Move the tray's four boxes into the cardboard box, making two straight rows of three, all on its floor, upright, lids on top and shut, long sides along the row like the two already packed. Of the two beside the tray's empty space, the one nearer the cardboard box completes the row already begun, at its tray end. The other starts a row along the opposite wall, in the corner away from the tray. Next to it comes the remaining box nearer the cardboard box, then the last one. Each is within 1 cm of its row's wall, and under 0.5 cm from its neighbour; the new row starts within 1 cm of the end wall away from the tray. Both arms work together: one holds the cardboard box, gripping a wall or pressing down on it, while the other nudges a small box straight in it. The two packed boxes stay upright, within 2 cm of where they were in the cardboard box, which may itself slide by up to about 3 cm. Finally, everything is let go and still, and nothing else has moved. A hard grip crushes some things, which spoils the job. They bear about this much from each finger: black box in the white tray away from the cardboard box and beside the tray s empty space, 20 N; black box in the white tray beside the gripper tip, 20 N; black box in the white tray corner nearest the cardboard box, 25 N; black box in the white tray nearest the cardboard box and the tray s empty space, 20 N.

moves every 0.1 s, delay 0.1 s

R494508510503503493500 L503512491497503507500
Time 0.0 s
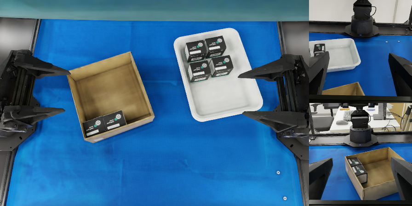C574 R541598283400501503503503600069 L457597284600498499499499400070

R488517520506507487500 L506524482494507513500
R482526535510511478500 L507540471491509523490
R479531544512512471500 L507547467489510529490
R482536547511509467500 L502550468490507532488
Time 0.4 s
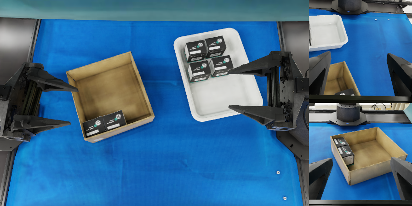C574 R537607291403521511510494599069 L458609278598518491492491401064

R486537547509507467500 L498549472492503532493
R492538543504503468500 L495541480495499529490
R495520528500502481500 L496525489500497518493
R497521526498501482500 L496524493504497517500
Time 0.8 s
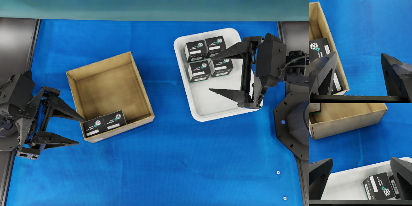C574 R533623305421557522510477597069 L456627269583553483496476403050

R498524526497496479495 L494526497507494519493
R502532533495495474495 L492529498507491521494
R504531532491494476500 L492524502509488518490
R504529528489491479500 L494519507511485514493
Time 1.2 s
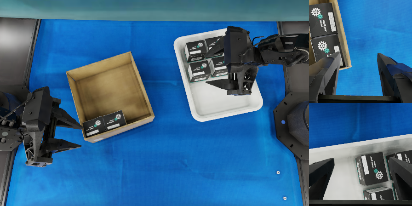C574 R534635314440579514498480598065 L452639268568573495510483402041

R505523523488490484500 L497511509512485509492
R505518519488491488500 L499504509512487504495
R502509514490493494500 L502499506509490501495
R500503510493495497500 L504496504507493499500
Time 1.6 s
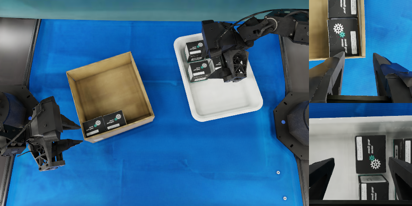C574 R536646321458591495482497598065 L450644270558580516529498404032

R498496507497498500500 L504495503504496498500
R498493504 L504494501
R497492504 L504494500
R498491504 L503494500
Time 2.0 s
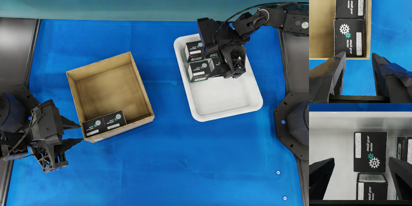C574 R537648322462592489479503598065 L450645271557579522533503405030

R497491504501500503500 L503494500
R497491504501501503500 L503496500
R498492503 L502497500
R499493502 L501497500
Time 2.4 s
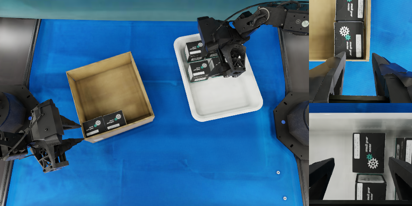C574 R536648322461591489480503598065 L450644271557579522533503406030

R499494502 L501498500
R499496501
hold
hold
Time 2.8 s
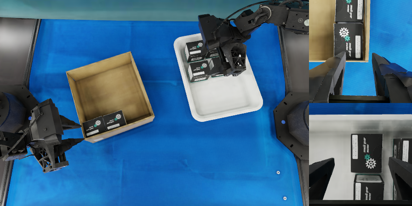C574 R536646323459591490480502598065 L451643271558578522533502406030

hold
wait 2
R498506500499500507500 L505507498500501499500
R496511500497500514500 L510514497
R496521500495502516500 L512522497502501498500
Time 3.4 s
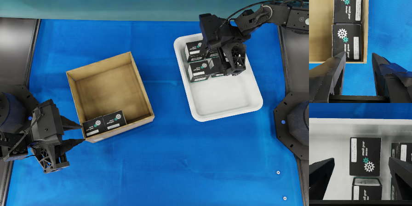C574 R535646323454588490478500598065 L452644270559578521533501406030

R497527499494504515500 L512527500503501498500
R498532498495504507500 L507526502503502499490
R500531497496503500500 L502524505503502500490
R501528495496502496500 L499516506502501501494
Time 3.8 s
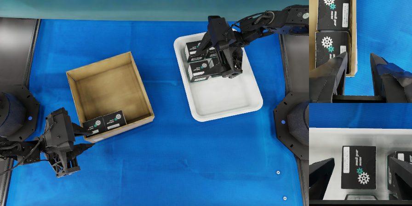C574 R533652325440579489480498598065 L457651268562575521532500405023

R501525494497500496500 L497510506
R502520493497499496500 L495509507502499502500
R502515491497499497500 L494508507501498502500
R502510493498499497488 L494508507501498503500
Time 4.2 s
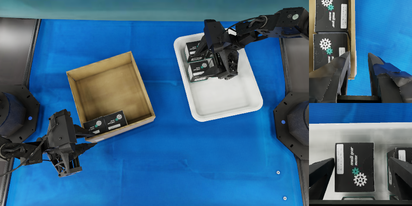C574 R532657326441580490482499598065 L458651268564574520530500405020

R502509495498499498488 L494508507502499503500
R502510494497499498492 L494508506502499503500
R502509494497499498500 L494508506501499503500
R502508494498499498500 L494508506
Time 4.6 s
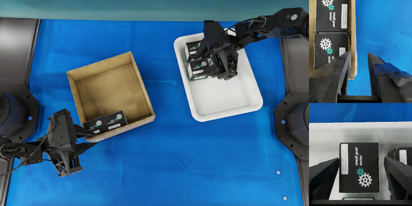C574 R532657326441580490482499598053 L458651268564574521531500405020

R501507494498499498500 L494508506501499503500
R501507494498499498500 L494508506501499503500
R502507494498499498500 L494508506501499503500
R501506495 L494508506502499503500
R501504496 L494508506502499503500
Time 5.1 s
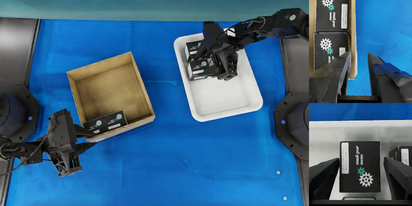C574 R533658326442581489481500598053 L458651268564574520531500405020

R500502496 L494508506501499503500
R500501497 L494508506
R501501499 L494508506501499502500
L494508506502499503500
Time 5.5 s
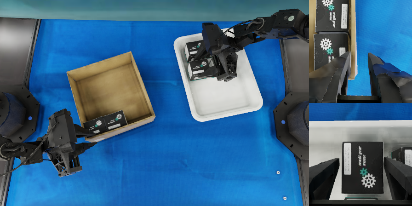C574 R532659325442581488481500598053 L458651268564574520531500405020

L493509506502499503500
L494508505501499503500
L494508506501499503500
L494508505501499503500
L494508506502499503500
R500500502500500500495 L494508506502499503495
R500500503500500500495 L494508505501499503495
R500500502500500500491 L494508505501499502491
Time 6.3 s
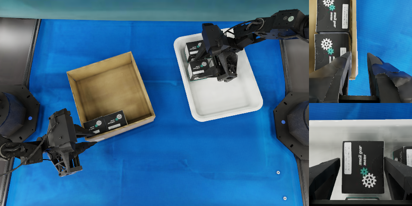C574 R533659325443581488481501598050 L458651269564574521531500405017

R499498502500500500491 L494508505501499502492
R497489503500500500491 L494509505501500503494
R495479505501500501495 L494509504501500503495
R491457507502500501495 L493509504501500503495
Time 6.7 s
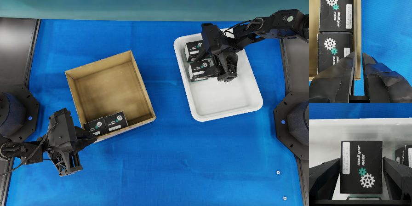C574 R533659324444582486481503598047 L458651269564574521531500405006

R487437510503500502495 L493509505501499503495
R481433506503498503506 L493510505501499503500
R478438500504497503500 L493509505502499503500
R463458487503495503500 L493509505502499503500
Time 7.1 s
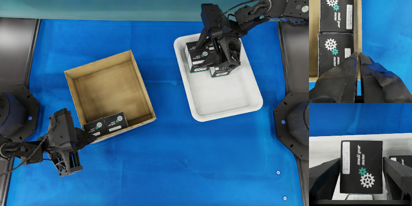C574 R530643326445582486482505598047 L458651269564574520531500405000

R449473477504494503500 L493509505501499503506
R437487468503494503500 L493509504501500503500
R431496465502494502500 L493509505501499503500
R429498464502494502500 L493509505501499503500
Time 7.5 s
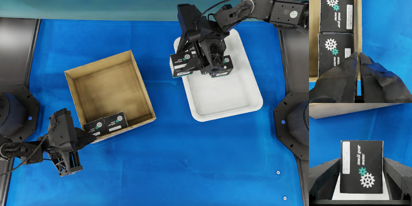C574 R513637317445582484477504597047 L458651269564574521531500405000

R429498464502494503500 L493509505501499503500
R434497467502494503500 L493509505501499503500
R439496470502495503500 L493509505501499503500
R454493480502497503500 L493509505501499503500
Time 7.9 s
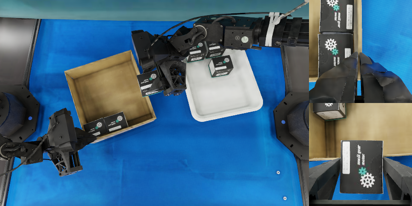C574 R492640304447583480470504595047 L458651269564574521531500405000

R467491486502498503500 L493509505501499503500
R481490494502499503500 L493509505501499503500
R489489499501499504500 L493509505501499503500
R493488501501499504500 L493509505501499503500
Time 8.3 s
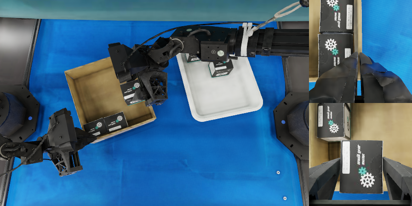C574 R483641299448583480468503595047 L458651269564574521531500405000

R493488501501499504500 L493509505501499503500
R494488501501500504500 L493509505501499503500
R494488502501500504500 L493509505501499503500
R495489501501500503500 L493509504501500503500
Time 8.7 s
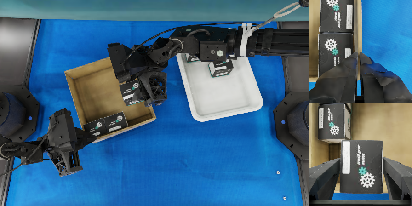C574 R482640299447582479468503595047 L458651269564574521531500405000

R496491501 L493509504501500503500
R498493501 L493509505502499503500
R499496500 L493509505502499503500
R500497500 L493509505501499503500
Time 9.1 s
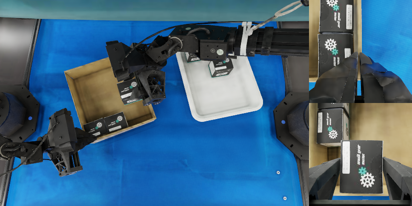C574 R481639300446582480468502595047 L458651269564574521531500405000

R500497500 L493510505501499503500
R500497500 L493510505501499503500
R500497500 L493510505502500503500
R500497500 L493509505502500503500
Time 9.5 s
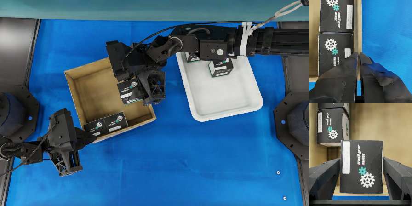C574 R481639300446582480468502595047 L458651269564574521531499405000

R500498500 L493509505501499503500
L493509505501499503500
L493509505501499503500
L493509505501499503500
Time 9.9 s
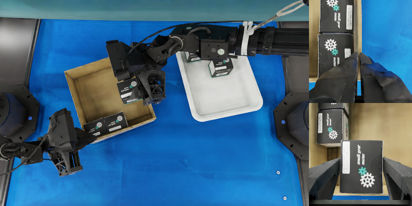C574 R481638300446581480468502595047 L458651269564574521531500405000

L493509505501499503500
L493507505501500503500
L493506506501500503500
L492505506502499503500
L492503506501499503500
L492502505501500503500
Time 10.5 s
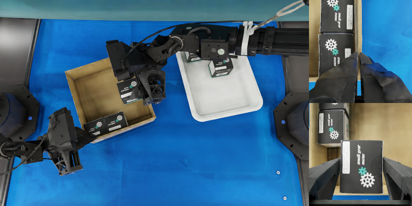C574 R481638300446581480468502595047 L458651269564574521532500405000

L494501504
L495499504
L496498504
L497498504501499501514
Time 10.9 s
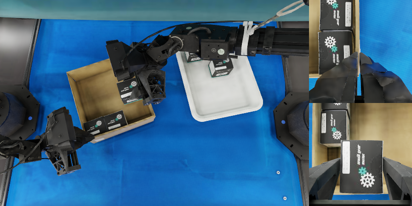C574 R481638300446581480468502595047 L456651269562575521531501405000

L498498504501499501512
L498498503501499500524
L499498503501500500517
L499498502501500500510
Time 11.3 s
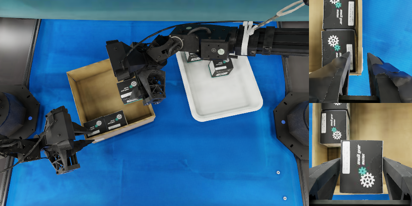C574 R481638300446581480468502595047 L456650270562576522532501405023

hold
hold
hold
hold
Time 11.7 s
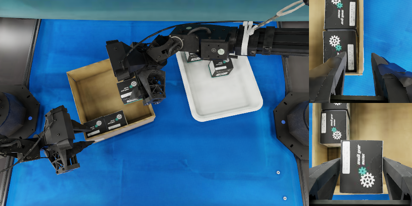C574 R481638300446581480468502595047 L456650270562576522532502405028

hold
hold
L501503500
L501506500
L501509500500499500500
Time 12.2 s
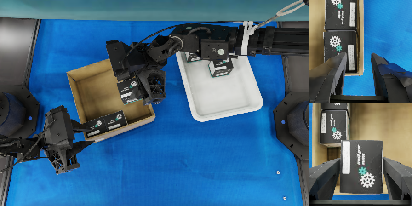C574 R481638300446581480468502595047 L456650270562575522531502405028

L501511500
L500511500
L499511500
L498509500500499501495
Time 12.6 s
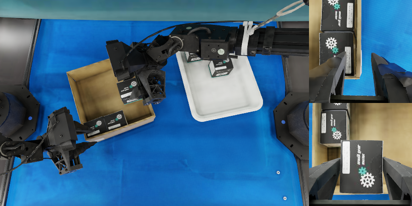C574 R481638300446581480468502595047 L457652270562575522532501405028

L497507501501499501495
L497506501501500502491
L497505501501500502491
L497504501500500501491
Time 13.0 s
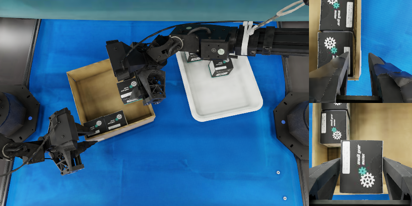C574 R481638300446581480468502595047 L457653270562575523533501406019

L497504501501500501492
L497504501501500501493
L498503501500500501495
L498502501500500501495
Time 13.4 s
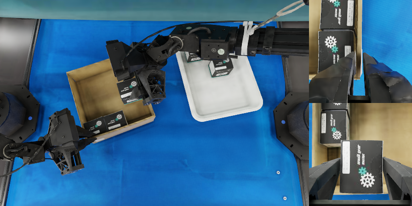C574 R481638300446581480468502595047 L457653270562575523533502406007

L499502501500500500495
L499502500500500500495
L499501501500500500495
L499502501500500501506
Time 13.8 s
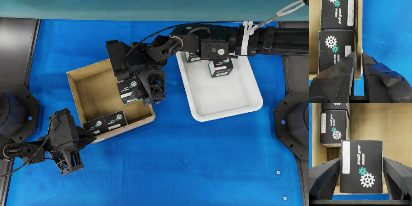C574 R481638300446581480468502595047 L457653270562575523533502406006

L499502501
L499501501
hold
R499510503500499500500
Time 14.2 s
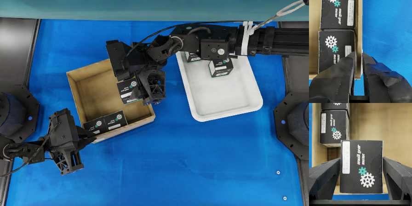C574 R481638300446581480468502595047 L457653270562575523533502406007

R499521508501498500500
R501539505
R505557501
R508558493498501497500
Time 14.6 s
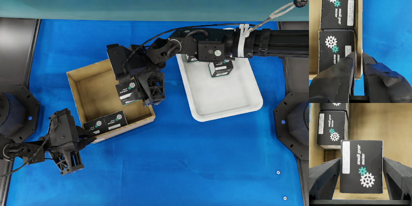C574 R480643300444580480465499594047 L457653270562575523533502406007

R510553487498501497500
R503538485499501497500
R497528486499500496500
R497520491499500497500
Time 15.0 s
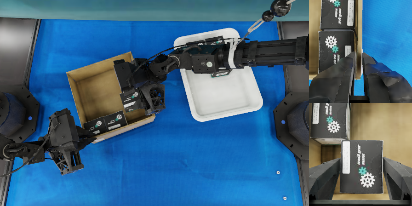C574 R480655297444580480466500594047 L457653270562575523533502406007

R498514497
R500511500
R500510500
R501510501498500494514
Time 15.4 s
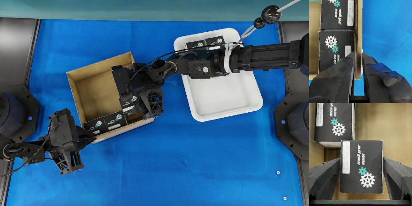C574 R480657295444580480466500594047 L457653270562575523533502406007

R502510502496500491509
R502505504489499483518
R502501506483498476512
R504497511477497475508
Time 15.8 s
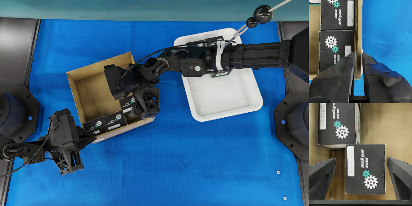C574 R479657294455585472465513593064 L457653270562575523533502406007

R505494513473497478500
R504495512476499484500
R504498509479500488500
R502500504488500494500
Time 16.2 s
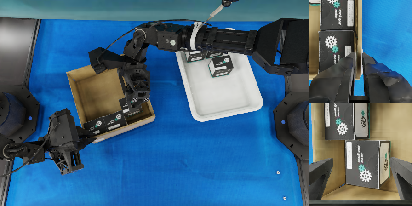C574 R479654296476581446469546583068 L457653270562575523533502406007

R502502502494500497500
R501502502
R501502502
R501503503
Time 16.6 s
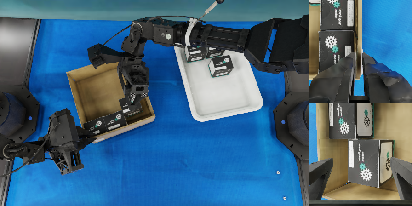C574 R480654296479578441470553580068 L457653270562575523533502406007

R502503503
R501502503
R501501503
hold
hold
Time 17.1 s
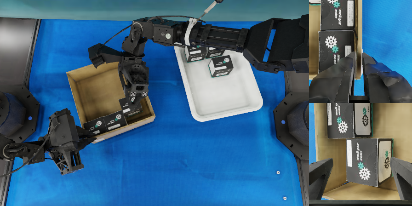C574 R480654297479577440471554579068 L457653270562575523533502406007

hold
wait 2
R501499495500499498500
R503499490501497496500
R505500484502496494500
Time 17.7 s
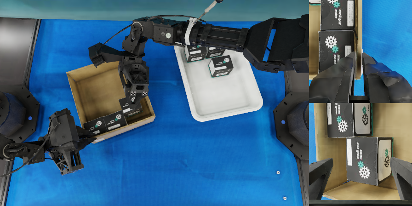C574 R480654297480578440472554579068 L457653270562575523533502406007

R506500478503494493500
R505500473503494494500
R504501473503494494500
R502500477502496496500
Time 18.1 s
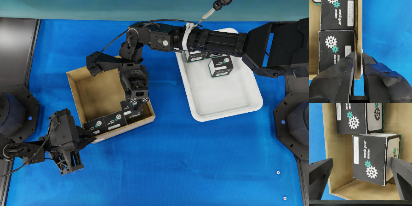C574 R482654292489580441473554580069 L457653270562575523533502406007

R500500480501496498500
R499500487
R500500492
R500501495
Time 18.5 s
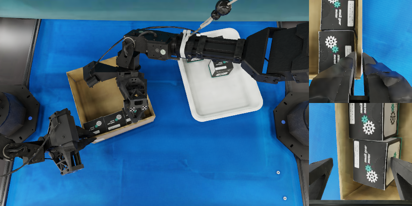C574 R483654287492581442472554579069 L457653270562575523533502406007

R500501495
R500501495
R500501495
R500501495
R500501496
R500500497
hold
